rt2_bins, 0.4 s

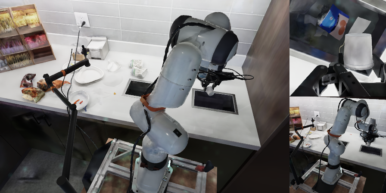R 554 -214 79, 0 -2 -100, -43 90 -2, 49. Camera -397 -75 877, 68 21 -71, 29 -96 0

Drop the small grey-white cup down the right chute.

0 128 128 128 128 128 128 112
